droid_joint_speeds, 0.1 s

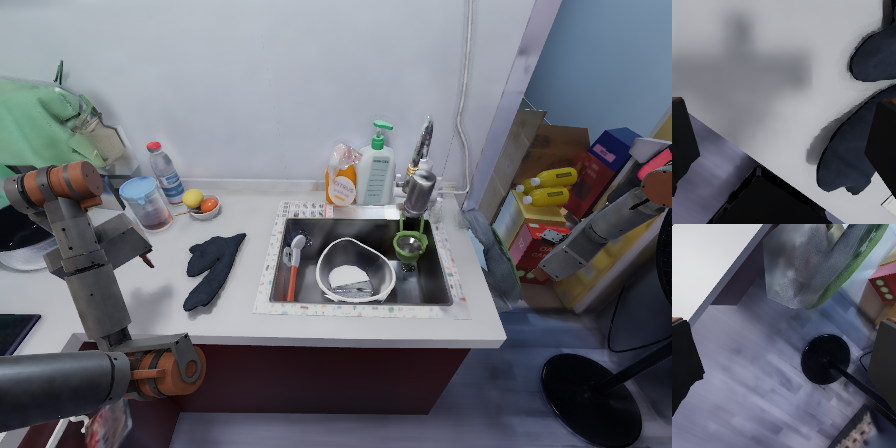R joints -71 47 102 -120 47 122 -14, 585 -459 360, 30 -1 -96, 60 -78 19, 72. L joints -122 -107 72 -118 30 127 -21, 577 455 340, 24 2 -97, 64 -76 14, 72. Torso joints 542. Base. Camera 151 -2 905, 71 1 -70, 0 -100 -1

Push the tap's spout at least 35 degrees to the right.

[0.00, 0.00, 0.00, 0.00, 0.00, 0.00, 0.00, 0.00, 0.00, 0.00, 0.00, 0.00, 0.00, 0.00, 0.00, 0.00, 0.000, 0.042, -0.023, 0.00]
